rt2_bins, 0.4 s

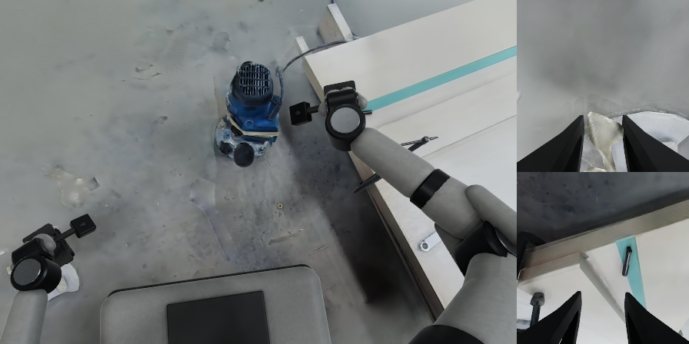R 512 -327 271, 15 -40 -90, 99 0 16, 36. L 303 362 34, 0 1 -100, -86 -51 0, 31. Camera 182 8 978, 29 -16 -94, -13 -98 13

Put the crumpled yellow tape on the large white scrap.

0 128 129 128 128 128 128 154 128 128 128 128 128 128 181
